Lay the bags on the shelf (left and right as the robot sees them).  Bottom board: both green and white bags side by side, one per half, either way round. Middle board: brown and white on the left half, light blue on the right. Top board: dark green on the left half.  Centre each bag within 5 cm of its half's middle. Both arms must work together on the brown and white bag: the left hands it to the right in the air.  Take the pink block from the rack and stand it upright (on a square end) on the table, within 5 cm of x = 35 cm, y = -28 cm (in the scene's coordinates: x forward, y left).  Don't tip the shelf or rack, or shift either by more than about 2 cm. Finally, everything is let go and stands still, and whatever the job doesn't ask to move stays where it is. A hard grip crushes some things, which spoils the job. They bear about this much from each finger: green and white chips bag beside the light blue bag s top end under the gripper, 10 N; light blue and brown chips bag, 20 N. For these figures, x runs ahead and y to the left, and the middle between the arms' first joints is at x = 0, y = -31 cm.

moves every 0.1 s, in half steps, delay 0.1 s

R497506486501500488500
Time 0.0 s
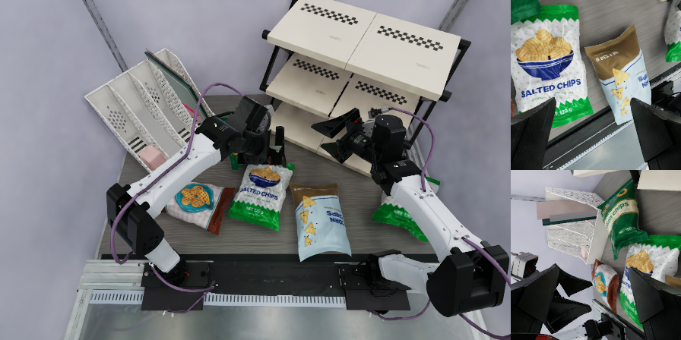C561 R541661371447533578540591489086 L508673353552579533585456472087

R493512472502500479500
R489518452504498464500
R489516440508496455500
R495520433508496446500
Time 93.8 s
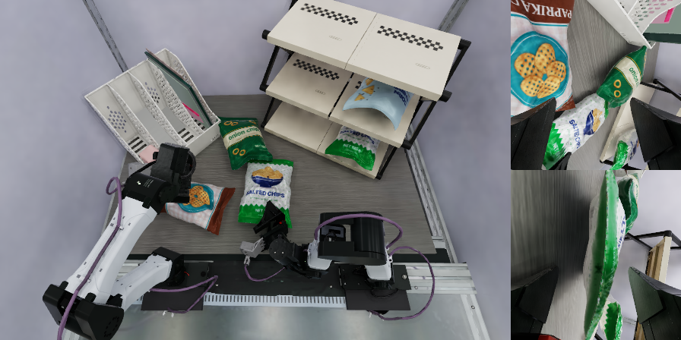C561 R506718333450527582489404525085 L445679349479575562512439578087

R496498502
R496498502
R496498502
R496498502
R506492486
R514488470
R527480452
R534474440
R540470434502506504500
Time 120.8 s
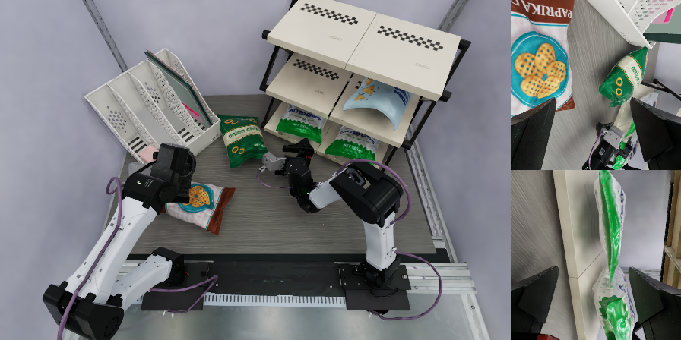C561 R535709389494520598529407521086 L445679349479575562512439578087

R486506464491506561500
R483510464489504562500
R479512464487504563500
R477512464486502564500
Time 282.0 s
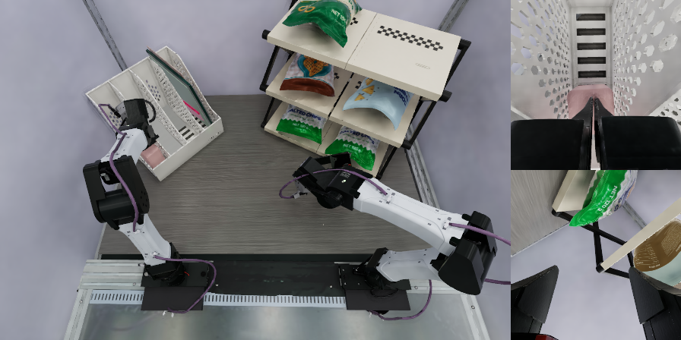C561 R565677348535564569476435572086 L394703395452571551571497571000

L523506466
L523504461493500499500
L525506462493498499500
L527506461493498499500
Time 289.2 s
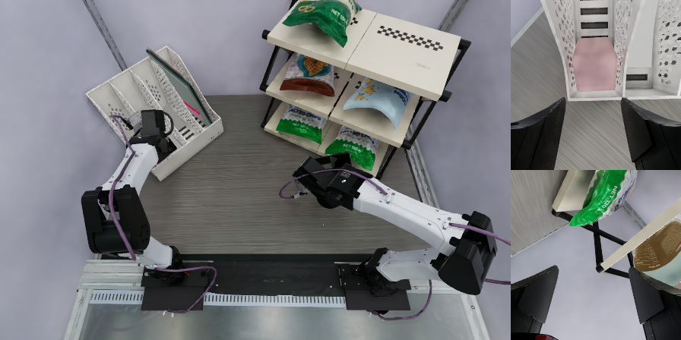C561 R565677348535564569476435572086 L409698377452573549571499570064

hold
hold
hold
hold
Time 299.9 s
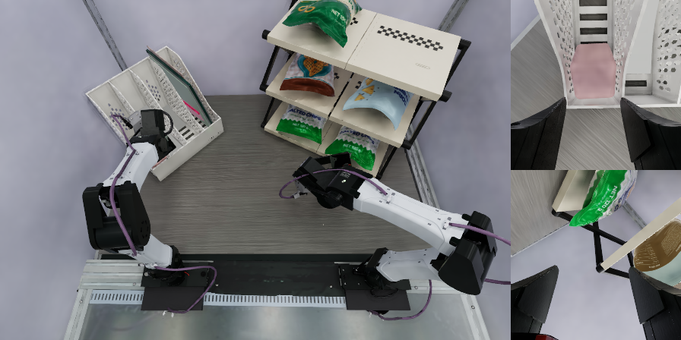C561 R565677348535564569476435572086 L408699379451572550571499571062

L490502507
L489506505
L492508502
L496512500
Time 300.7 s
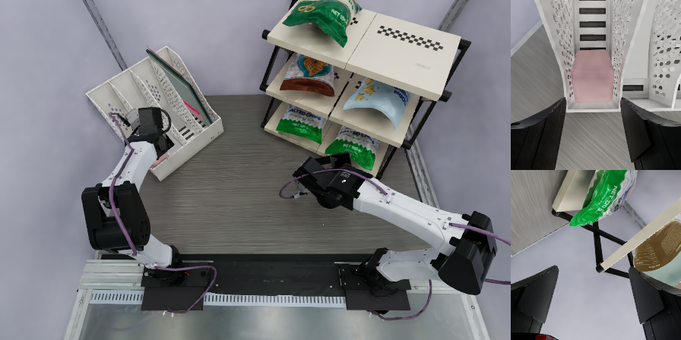C561 R565677348535564569476435572086 L407697381451570551570497571062

L498520496493502499500
L498518496493502499500
L498520496492502497500
L498520496492502497500
L500518496492502497500
L500520496492502497500
L502520495492504497500
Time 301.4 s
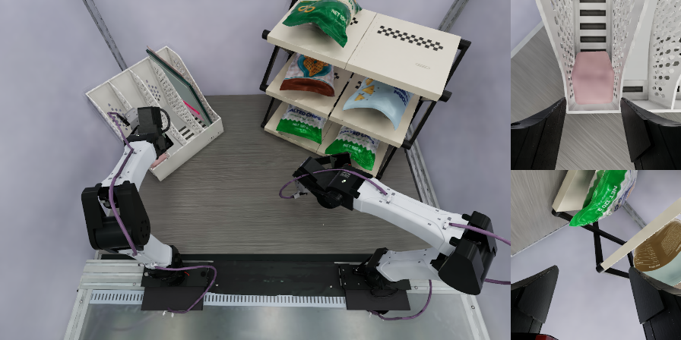C561 R565677348535564569476435572086 L406697381451570551570497571062

L502520495492504497500
L502520495492502497500
L502520495494502496500
L502520495494502496500
L501526497494502496500
L497532499494502496500
L496538502494502496500
L495544503492502497500
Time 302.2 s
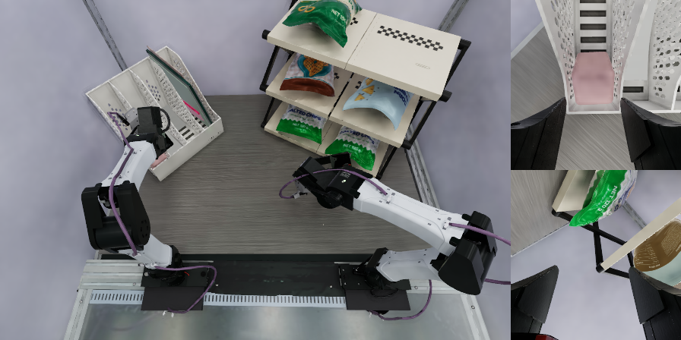C561 R565677348535564569476435572086 L406697382450570551570497572062

L496546502492504497500
L498546501492504497500
L498546501494504496500
L499548498494504496500
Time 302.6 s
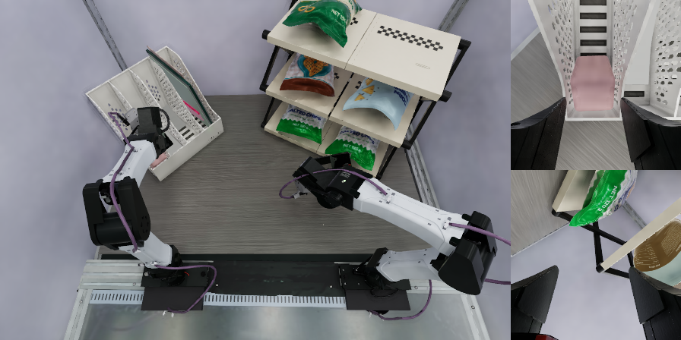C561 R565677348535564569476435572086 L405698383450570551570498572062

L500550496491504496500
L502552495491504496500
L505548493491504496500
L507546492493504495500
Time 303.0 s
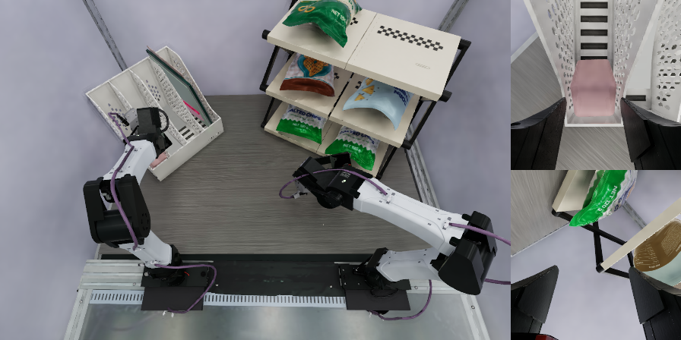C561 R565677348535564569476435572086 L403700384449569551569498572062

L509542491493504495500
L509542491493504495500
L509540491493504495500
L509540491493504495500
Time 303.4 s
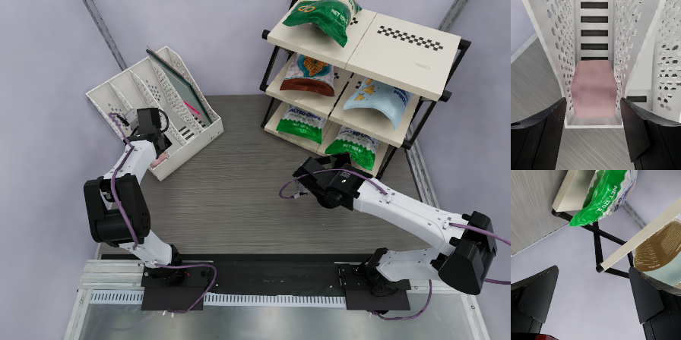C561 R565677348535564569476435572086 L403700384449569551569498572062

L509540491492504493500
L509540491492504493500
L509536491493504495500
L510530493493504495500
L510530493493504495500
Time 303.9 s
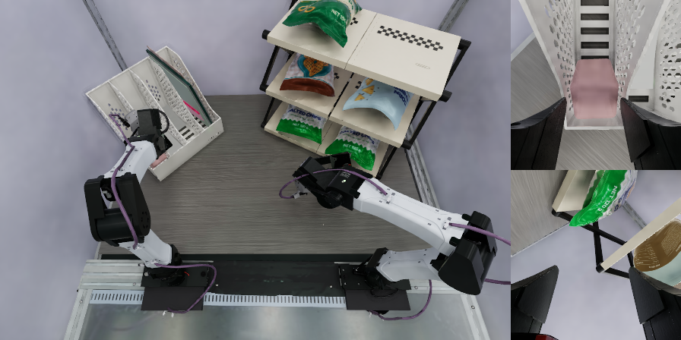C561 R565677348535564569476435572086 L403702384449570551570498572062

L510528493493504495500
L510528493493504495500
L510528493495504494500
L510528493495504494500
L510528493493504495500
L510526493494504496500
L510526493493504495500
L510526493493504495500
L510526493493504495500
L510526493493504495500
L508530494495504496500
L509532495495504496500
L508528498495504496500
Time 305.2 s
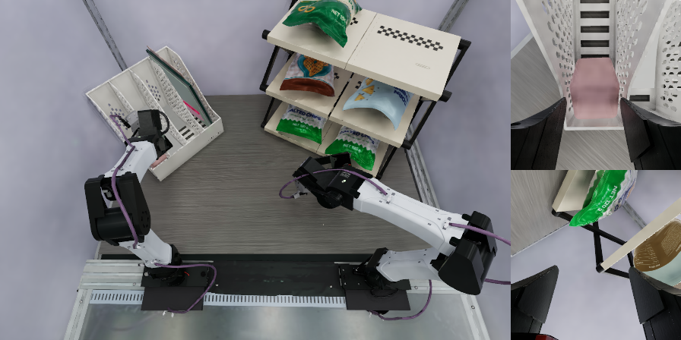C561 R565677348535564569476435572086 L404704383451571550570499571062

L504520503
L502516504
L503516505
L503516505
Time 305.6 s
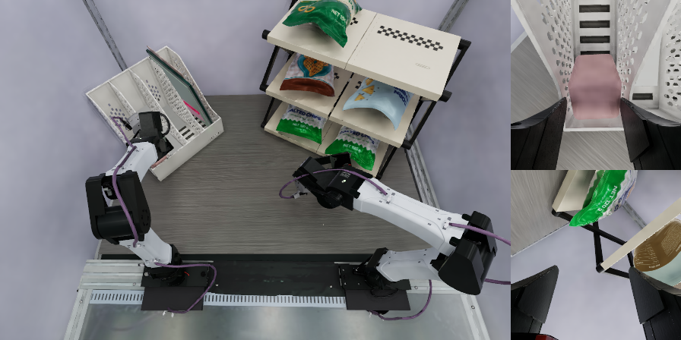C561 R565677348535564569476435572086 L404705383451572549570499571061

L504514503
L504514503
L504514503
L504514503
L504514503
L504514503
L504514503
L504514503
L503512501
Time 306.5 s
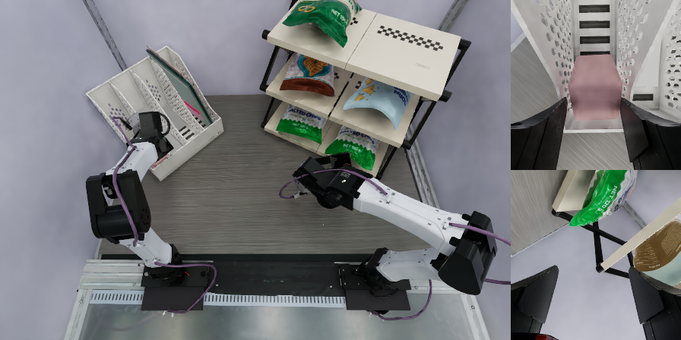C561 R565677348535564569476435572086 L404706383451572550570499571060

L503510501
L502510499
L504508498
L504508498
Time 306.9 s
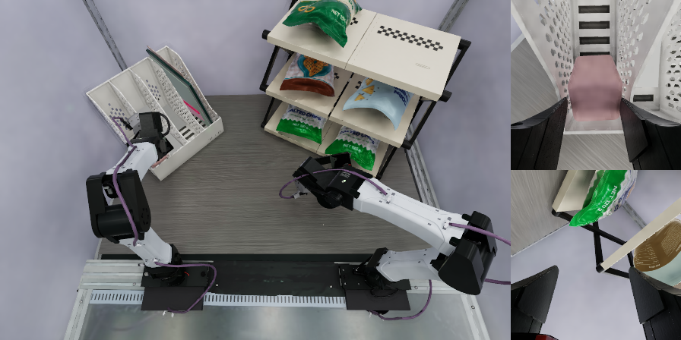C561 R565677348535564569476435572086 L403706384451571550571499571059

L504508498
L504508498
L504508498
L504508498
L504508498
L504508498
L502510499
L501512502
L501514502
L498516501
L500514500
L502514499
L501514497
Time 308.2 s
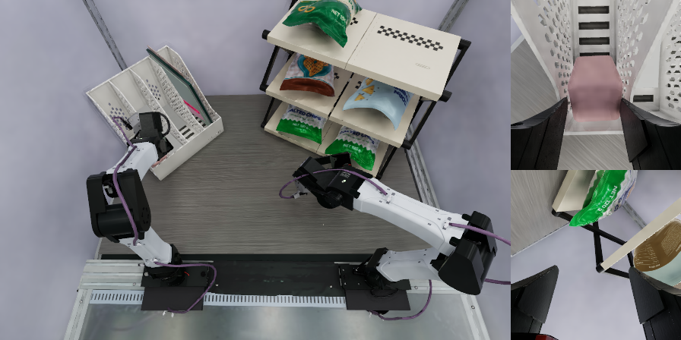C561 R565677348535564569476435572086 L403706384451571551571499570059

L501514497
L501514497
L501514497
L501514497
L501514497
L501514497
L501514497
L501514497
L501514497
L501514497
L501514497
L501514497
L501514497
L501514497
L501512497496498497460
L501508497496498497460
L502506495496498497460
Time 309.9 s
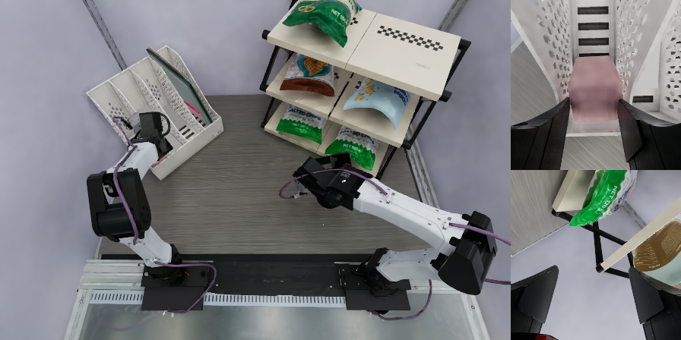C561 R565677348535564569476435572086 L403707385451571551571499570053

L503506492495498498460
L503506492495498498460
L503506492
L503506492
L503506492
L503506492
L503506492
L501506493
L501506493
L501506493
L503506492
L503506492
L503506492
L503506492
L501506493
L501506493
L502500490
L503496489
L503494485
L504494482
L506494477
L509494473
L509494470
L508496467
L509496469
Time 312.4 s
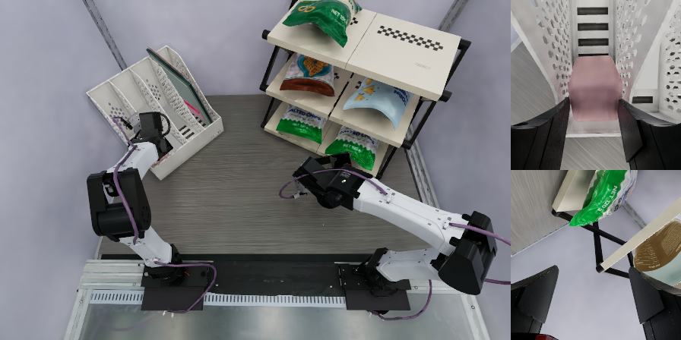C561 R565677348535564569476435572086 L403707385451571551571498571053

L509496469
L508496471
L508494471
L508494471
L508494471
L508496471
L508494471
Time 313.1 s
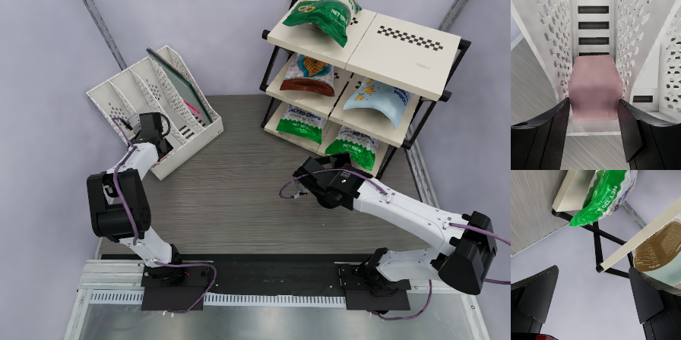C561 R565677348535564569476435572086 L404707384451571551570498571053

L507496474
L505496479
L503496480
L502496481
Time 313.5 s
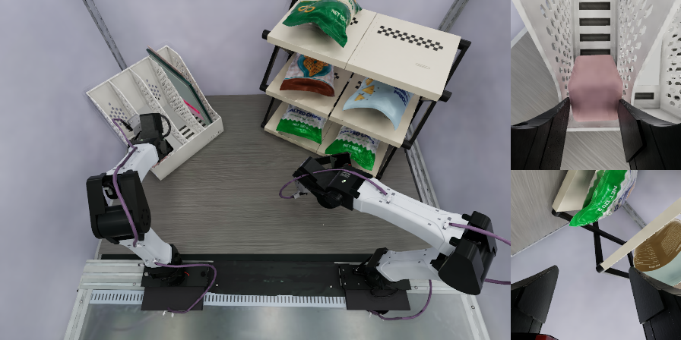C561 R565677348535564569476435572086 L404707383451571550570498571053

L502494483
L502494483
L502494483
L502494483
L502494483
L501496484
L501496488
L500496496
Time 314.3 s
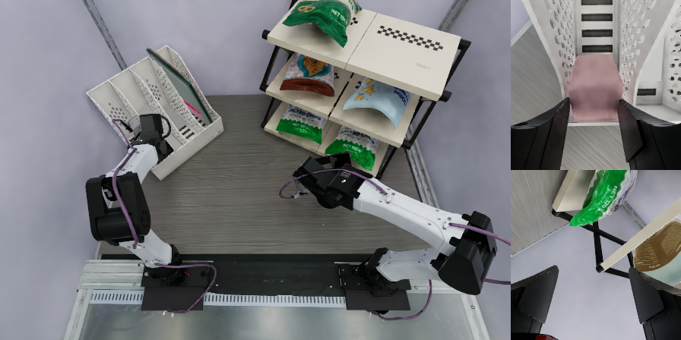C561 R565677348535564569476435572086 L405706381452572549570499571053

L498496496
L496496497
L496496497
L497496499
L497496499
L497496499
L497496499
L496496500
L496496500
L497496495
L500496491
L501496488
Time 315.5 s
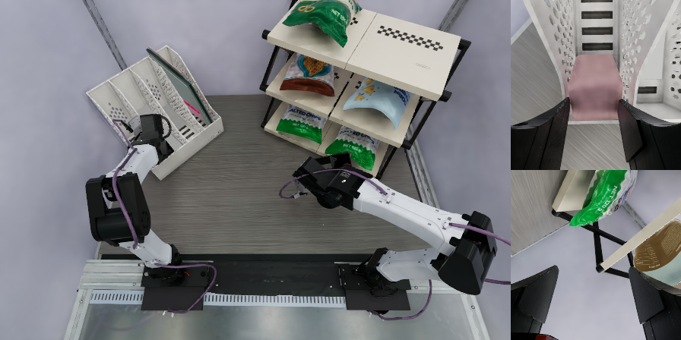C561 R565677348535564569476435572086 L405707381452573549571499571053

L502496486
L500496487
L500498487
L499498489
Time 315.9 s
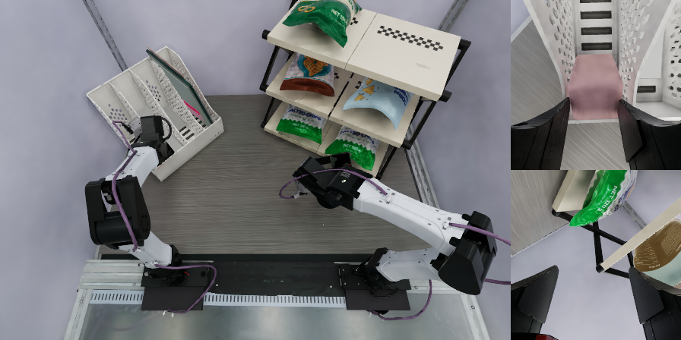C561 R565677348535564569476435572086 L406706380452573550571498571053

L498498492
L497498495
L495498496
L495498496
L495498496
L495498496
L495498496
L495498496
L495498496
L495498496
L496498497
L496498497
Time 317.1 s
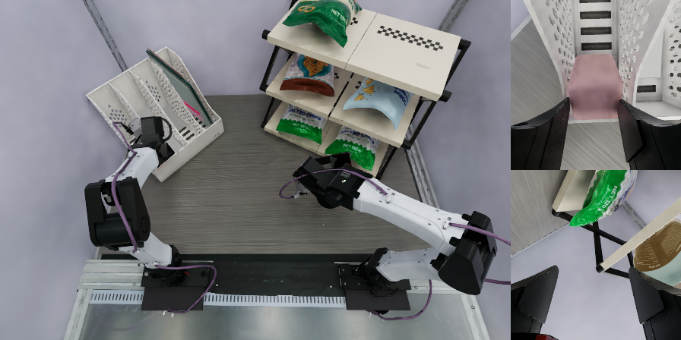C561 R565677348535564569476435572086 L406706379452573550571498571053

L496498497
L496500497
L496492500
L497486504501496502490
L497478504
L497468508
L497454511
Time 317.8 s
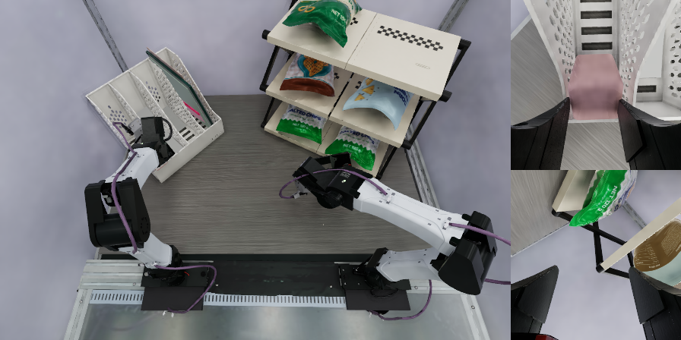C561 R565677348535564569476435572086 L406706378452573548570499571053

L497440513
L498424517506500504490
L498412519511500503490
L502400517511500503490
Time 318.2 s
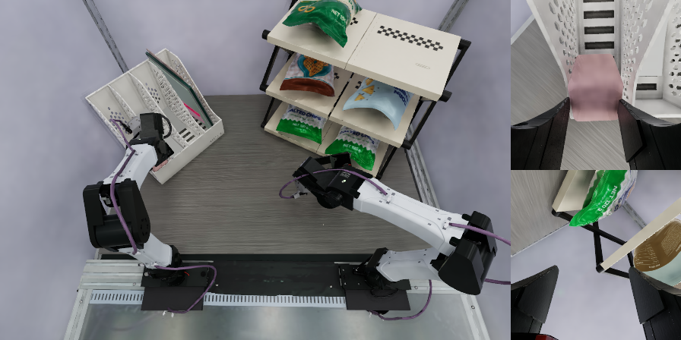C561 R565677348535564569476435572086 L407702376452575545570502572053

L500392518513500503490
L503384514513498503490
L504380512515498503490
L514384502513498504490
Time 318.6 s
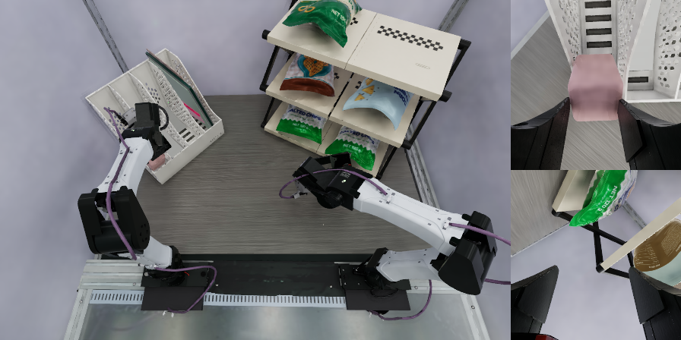C561 R565677348535564569476435572086 L408689375453576544570502571053

L522388495513498504490
L528400488513496504490
L530410484514496502490
L521432496514496502490
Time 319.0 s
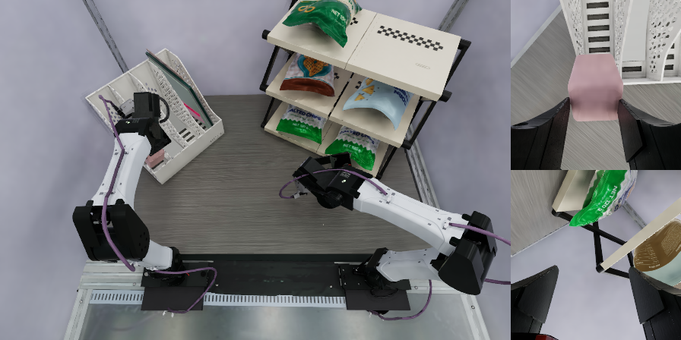C561 R565677348535564569476435572086 L413678370452576544571504570053

L507448510516494501490
L497460524517494502490
L494464532519496502490
L494464537521496501490
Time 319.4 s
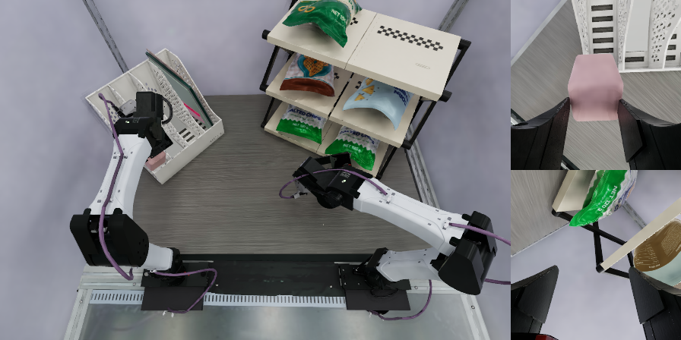C561 R565677348535564569476435572086 L415676366452577542571505571053

L495462539521498501490
L496462540521498501490
L498462539521498502490
L498462539521498502490
L496462540521498502490
L496462540521498501490
L496462540522498500490
L496462540522498500490
L497462542522498500490
L499462541523498502490
L499462541523498502490
L496462540522498500490
L496462540522498500490
L497462542522498500490
L499462541521498502490
L499462541523498502490
L496462540522498500490
L500500500500500500490
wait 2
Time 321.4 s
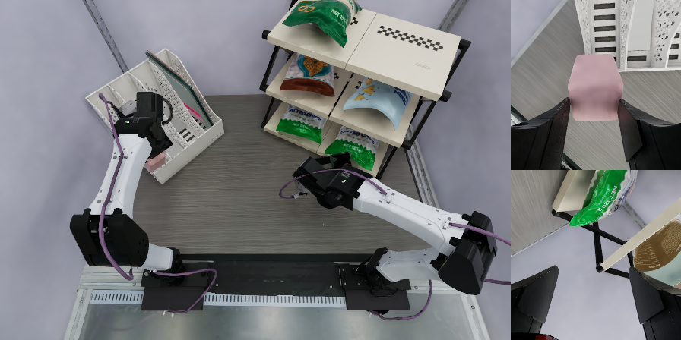C561 R565677348535564569476435572086 L415677365452578541570507571053

L501492515507500501490
L501486524512500501490
L499486525513500500490
L499486525513500500490
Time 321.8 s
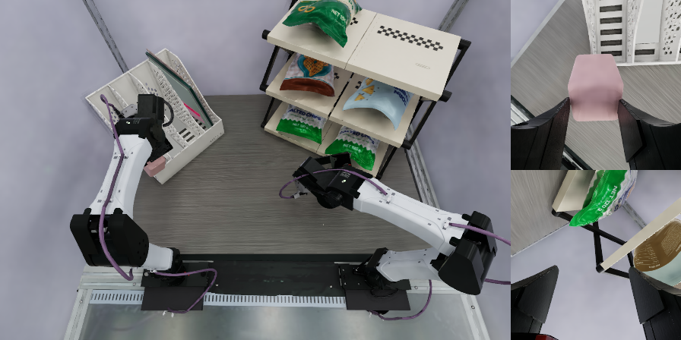C561 R565677348535564569476435572086 L415678363452579538570509570053

L499486525513500500490
L499486525513500500490
L499486525513500500490
L499488525512500501490
L499490521509500500490
L499490516507500501490
L499492516506500499490
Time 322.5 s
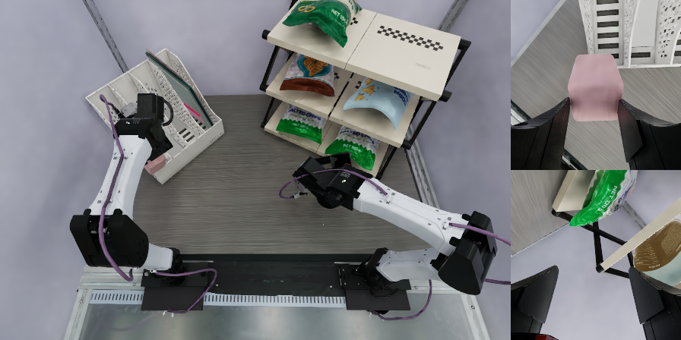C561 R565677348535564569476435572086 L415677364452578540570508571053

L498492514506500499490
L498492514506500499490
L501492515507500501490
L501492515506500499490
L501492515506500499490
L498492514506500499490
L499492516506500499490
L499492516507500501490
L501492515507500501490
L501492515506500499490
L498492514506500499490
L498492514506500499490
L500492513506500499490
L501492515506500499490
L501492515506500499490
L500492513506500499490
L500492513506500499490
R508488494506502508500 L518492513503504492490
R516474487515502517500 L538490512498508483490
R525458478524502528500 L562492511493514474490
R533450472530502536500 L583492513489518465490
R530454475530502536500 L599502514485520463490
R523462479528502533500 L609510511480522461490
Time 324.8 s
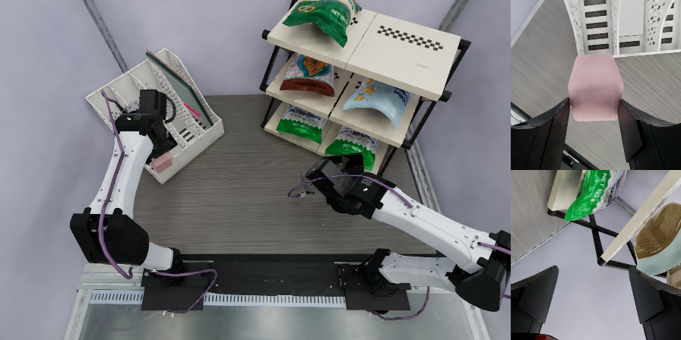C561 R569670345527560576485425565086 L422676365461583540575503566053

R516476487522502525500 L598512508480520465490
R506490495513502516500 L598514508481520472490
R498498501507502510500 L599514510483522475490
R496504505505502504500 L607516512484524477490
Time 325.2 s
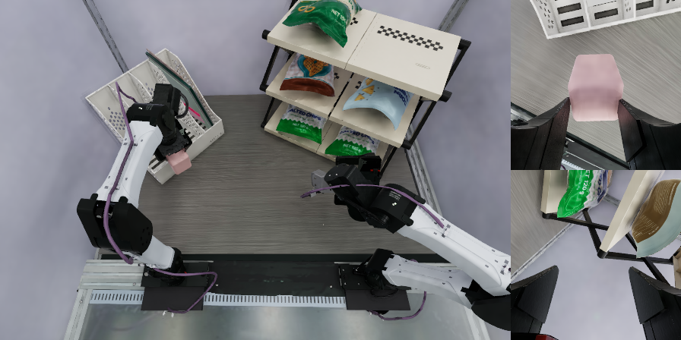C561 R573665342520555581494418557086 L435678366475590536581499558053

R494506505 L611516515485526480490
R496506505 L608518517486526485490
R495506503 L607516515486526487490
R495506503 L576510513490518489490
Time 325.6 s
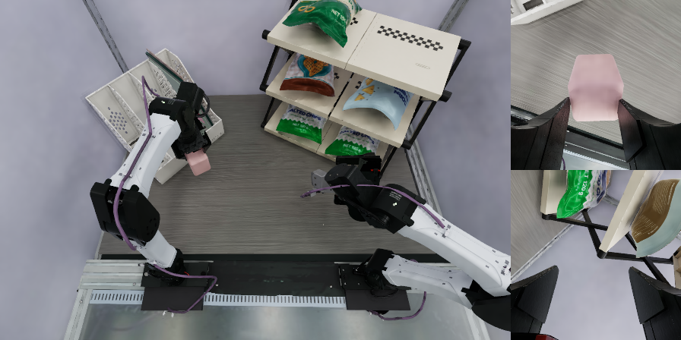C561 R572665342520554582495418556086 L450681367485594532589498546053

R495506503 L575512511493518490490
R495506503 L578514512494520492490
R495506503 L596516516492526493490
R497504504 L580514515495520494490
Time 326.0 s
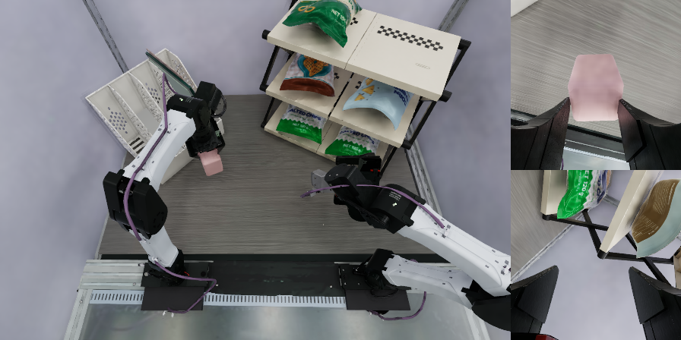C561 R572666342520554582495417556086 L462683368490595530593499536053

R497502504 L581518512495522494490
L578516512495522494490
L592518518497526495490
L575516515497522495490
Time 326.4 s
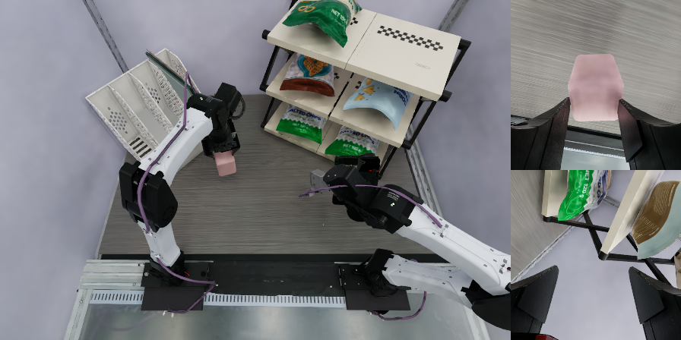C561 R572666343520554582496417556086 L473686370493595529596499526053

L580522511495526496490
L582520514497526495490
L596522520501530493490
L601534518500532496490
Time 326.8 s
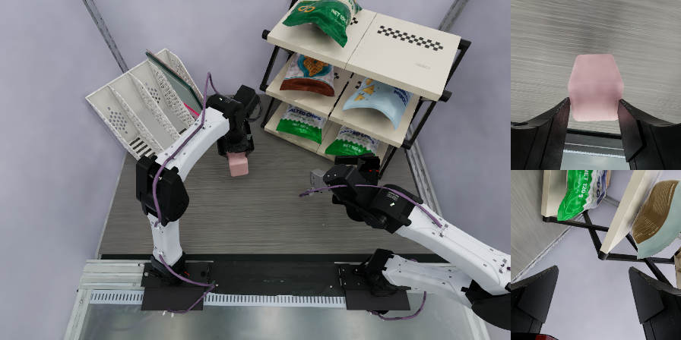C561 R572666343520554582496417555086 L483689370496596528599500516053

L606540513500534496490
L589534515502528495490
L570540518501522493490
L552542518503516492490
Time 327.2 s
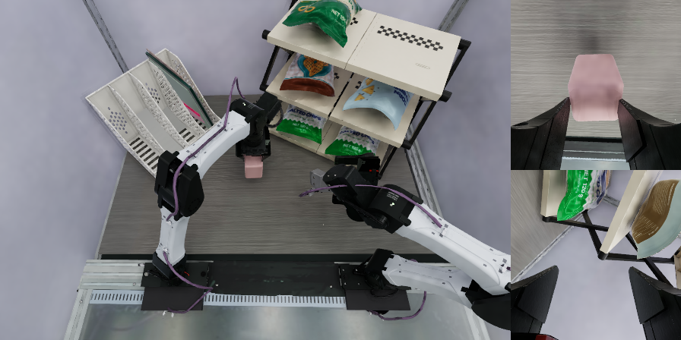C561 R572666343520554582496417555086 L494695370498596528600501503053

L543538518503514492490
L534544514501510493490
L525550505498510496490
L520554503496508497490
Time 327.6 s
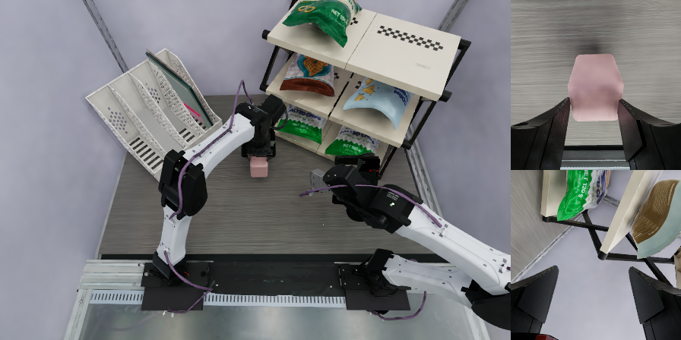C561 R572666343520554582496417555086 L498699372501595531600499500053

L517550502496508497490
L518542504496506497490
L516538505496506497490
L516538505496506497490
